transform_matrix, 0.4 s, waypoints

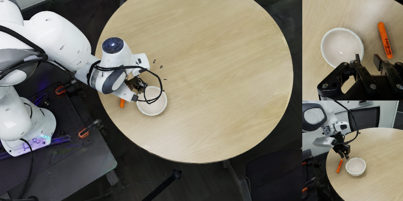R 413 -74 108, 10 -17 -98, -48 86 -19, 38. Camera 249 -463 1316, 15 25 -96, 85 -52 0
matrix: -0.875 -0.475 0.095 0.413 -0.485 0.859 -0.165 -0.074 -0.003 -0.191 -0.982 0.108; gripper: 0.038

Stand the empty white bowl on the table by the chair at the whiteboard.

matrix: -0.874 -0.476 0.095 0.419 -0.485 0.858 -0.168 -0.085 -0.001 -0.193 -0.981 0.056
